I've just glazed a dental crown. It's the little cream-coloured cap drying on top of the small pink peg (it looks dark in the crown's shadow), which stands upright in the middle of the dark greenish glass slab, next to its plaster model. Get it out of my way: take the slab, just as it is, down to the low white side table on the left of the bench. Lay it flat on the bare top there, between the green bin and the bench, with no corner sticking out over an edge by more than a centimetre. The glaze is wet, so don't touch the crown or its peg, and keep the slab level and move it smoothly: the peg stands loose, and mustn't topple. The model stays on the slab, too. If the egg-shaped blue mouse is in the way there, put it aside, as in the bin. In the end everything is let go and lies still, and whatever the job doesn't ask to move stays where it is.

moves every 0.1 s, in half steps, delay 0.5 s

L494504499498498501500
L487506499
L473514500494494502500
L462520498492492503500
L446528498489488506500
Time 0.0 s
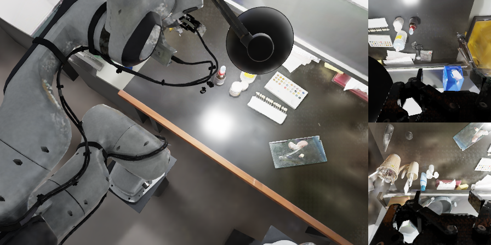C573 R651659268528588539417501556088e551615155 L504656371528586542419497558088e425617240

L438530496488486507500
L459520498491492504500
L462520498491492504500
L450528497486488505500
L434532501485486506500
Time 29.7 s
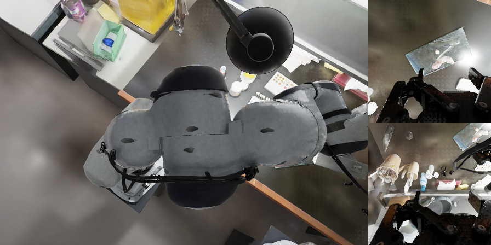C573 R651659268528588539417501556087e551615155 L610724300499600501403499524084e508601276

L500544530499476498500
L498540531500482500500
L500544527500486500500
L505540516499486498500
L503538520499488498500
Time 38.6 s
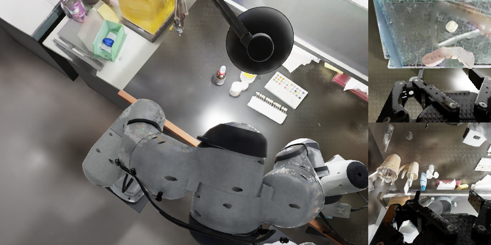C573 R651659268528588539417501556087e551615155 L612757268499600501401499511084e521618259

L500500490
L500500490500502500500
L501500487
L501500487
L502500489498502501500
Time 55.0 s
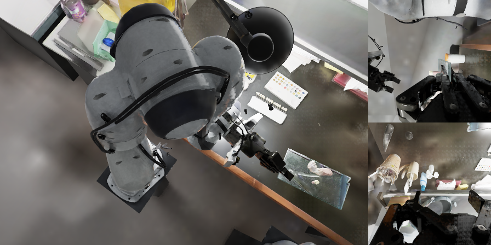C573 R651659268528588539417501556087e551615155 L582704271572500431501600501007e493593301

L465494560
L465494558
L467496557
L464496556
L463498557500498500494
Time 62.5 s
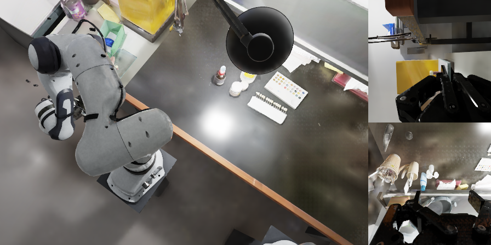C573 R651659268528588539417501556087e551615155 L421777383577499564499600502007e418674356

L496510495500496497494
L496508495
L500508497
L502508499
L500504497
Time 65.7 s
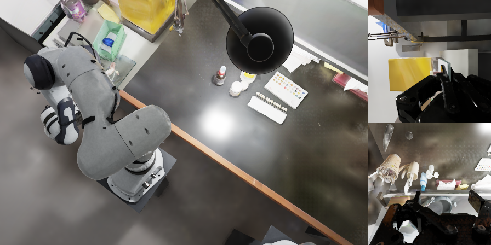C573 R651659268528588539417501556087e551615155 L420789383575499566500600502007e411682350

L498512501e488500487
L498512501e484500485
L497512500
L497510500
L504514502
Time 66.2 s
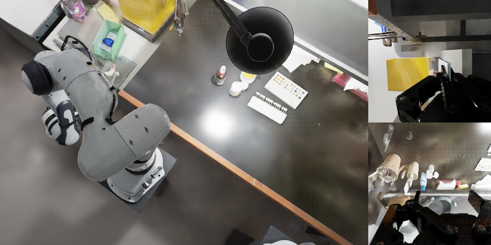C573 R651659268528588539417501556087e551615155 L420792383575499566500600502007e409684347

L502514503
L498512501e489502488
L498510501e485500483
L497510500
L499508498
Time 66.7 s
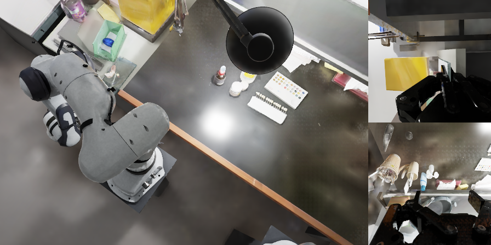C573 R651659268528588539417501556087e551615155 L420795383575499566500600502007e406685344

L503508500
L504508502
L500506503e490496490
L500506503e488496487
L497504500
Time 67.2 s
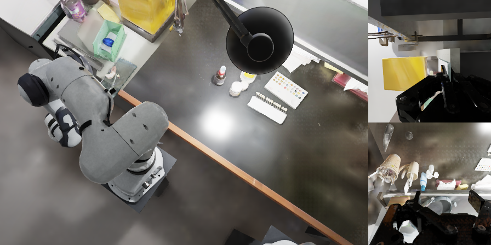C573 R651659268528588539417501556087e551615155 L419798382575499567500600502007e405687342

L499502498
L503504500
L504506502
L500508500
L500508500e489498488
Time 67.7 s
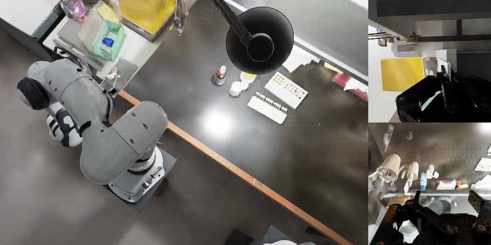C573 R651659268528588539417501556087e551615155 L419800383574499567500600503007e404688340

L502508499e487498485
L500510500
L500500500500500500494
L500500500
hold
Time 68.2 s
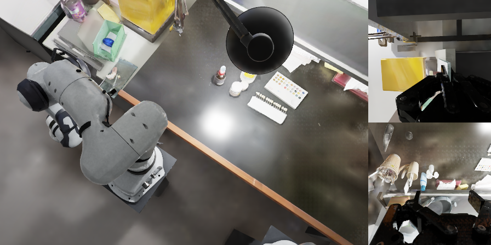C573 R651659268528588539417501556087e551615155 L420800383575498566500600503007e403689339

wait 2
L502500499500500500516
L502500499500500500516
L502500499500500500516
L500502497500500500507
hold
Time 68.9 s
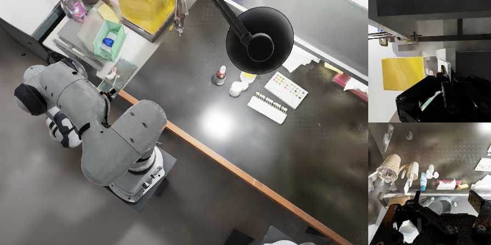C573 R651659268528588539417501556087e551615155 L419800383575498567500600504007e401689337

hold
hold
hold
hold
hold
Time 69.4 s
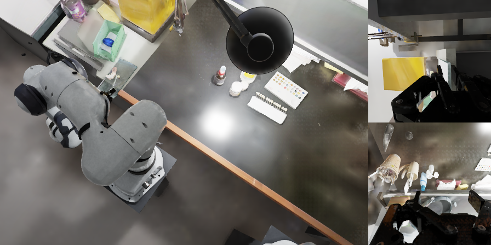C573 R651659268528588539417501556087e551615155 L419800383575497566500600504023e401689337

hold
L495500496
L490500493
L479500481
L471500474
L466500470499498498500
L468498474
L479500481e482496476
L480498490497494502495e482486479
L479498495495488504495
L485496493496488501495
L491496504494484502491
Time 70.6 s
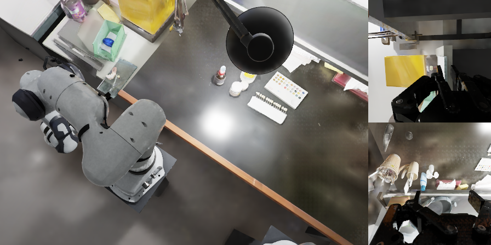C573 R651659268528588539417501556087e551615155 L412800376574497568500600504023e399690333

L491500512492478503492
L494494509492482503494
L494494509494482505494
L490498510494480505493e491466494
L498498507494482502493e490470493
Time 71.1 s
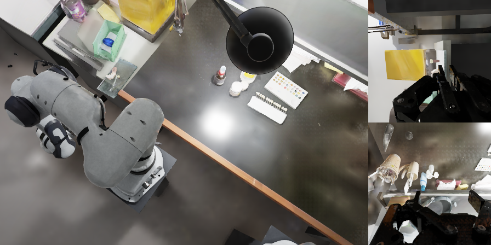C573 R651659268528588539417501556087e551615155 L407800375568500574499600501016e395686329

L496496505496488501500
L495498504498494501500
L502498503
hold
hold
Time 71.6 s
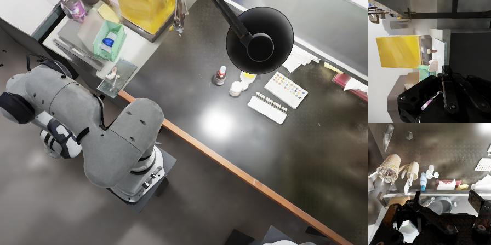C573 R651659268528588539417501556087e551615155 L405799376554506584497600495002e394680330

hold
hold
hold
hold
hold
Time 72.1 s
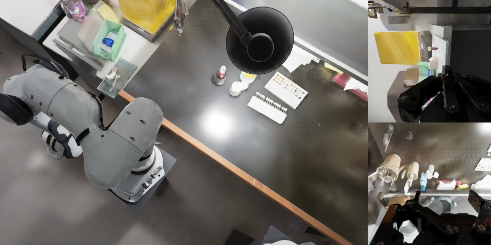C573 R651659268528588539417501556087e551615155 L405799377552507585497600494001e393679329

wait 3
L500500503
L501500504
L503500508
L506500508
L508500511
L508500511
L504502509
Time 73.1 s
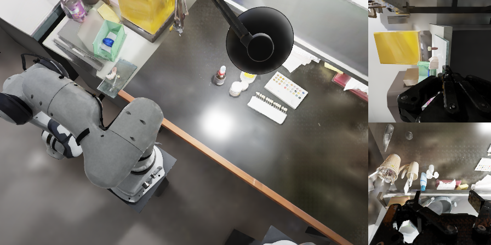C573 R651659268528588539417501556087e551615155 L405799377551507585497600494001e394678329

L503502508
L506500511
L507500510
L508500511
L507500510
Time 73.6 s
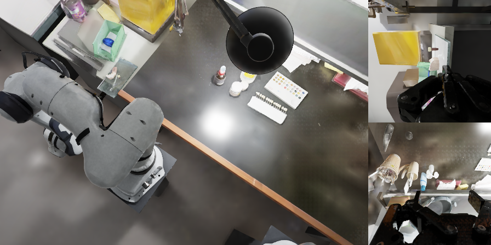C573 R651659268528588539417501556087e551615155 L407799380552507585497600494001e394678330

L506500511
L506500511
L507500512
L507500510
L507502510e498496497
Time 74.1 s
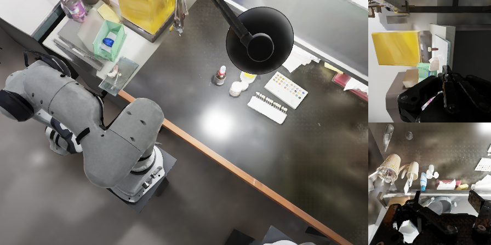C573 R651659268528588539417501556087e551615155 L408799382552507585497600494001e395677331

L506500511e498496497
L506500511
L506498508
L510500510
L507500510
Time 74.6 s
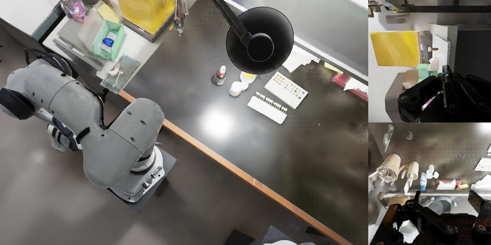C573 R651659268528588539417501556087e551615155 L410799385552507585497600494001e395677332

L507500512
L506500511
L507500510
L507500510
L507500512
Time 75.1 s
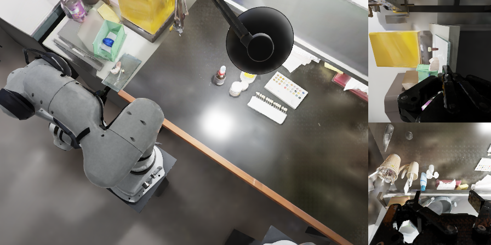C573 R651659268528588539417501556087e551615155 L411799387552507585497600494001e396677332

L504500509
L505502506
L505500506
L503500508
L503500508
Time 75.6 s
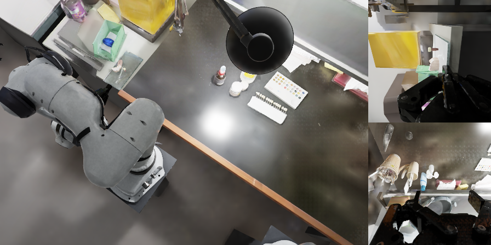C573 R651659268528588539417501556087e551615155 L413799390552507585497600494001e396676334

hold
hold
hold
hold
hold
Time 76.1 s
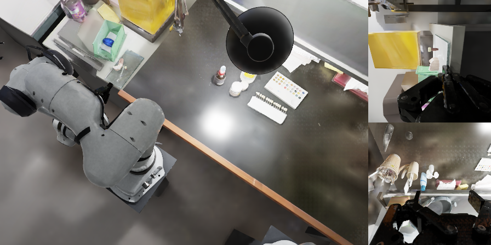C573 R651659268528588539417501556087e551615155 L414799392552507585496600494001e397676334

hold
L498500497
L496498491
L489488481500500500514
L483478470500500500506
L480460465500502500522
L480450463500502500514
L483444467502500499537
L486446471502500499528
L492462479500500500526
L494474485500502500517e504480505
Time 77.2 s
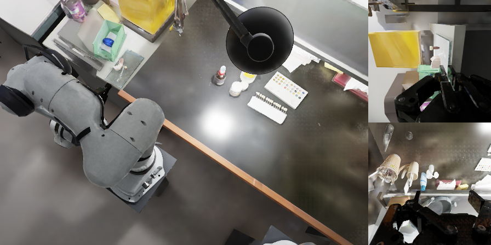C573 R651659268528588539417501556087e551615155 L411795387551508585496600493009e396672333

L500488493500502500509e505494506
L502498496
hold
hold
hold
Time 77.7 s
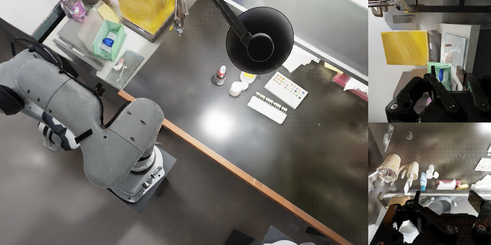C573 R651659268528588539417501556087e551615155 L407784382551508585496600493053e395663332

hold
hold
hold
hold
hold
hold
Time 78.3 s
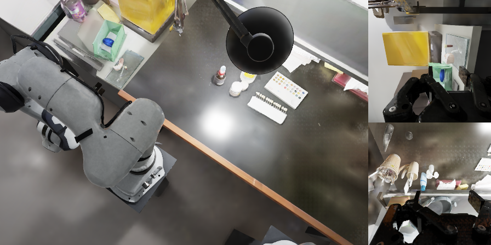C573 R651659268528588539417501556087e551615155 L407784381552508585496600493054e395662332

hold
hold
hold
hold
hold
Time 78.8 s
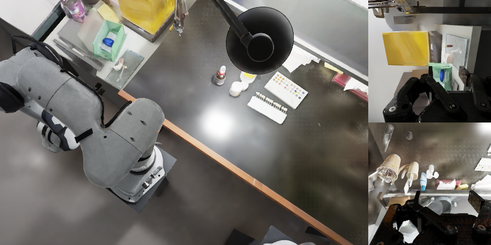C573 R651659268528588539417501556087e551615155 L408784381552508585496600493054e395662332

hold
hold
hold
hold
hold
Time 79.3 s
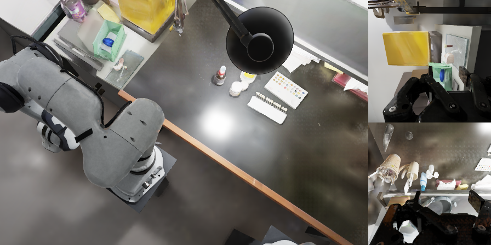C573 R651659268528588539417501556087e551615155 L407784381552508585496600493054e395662332

done
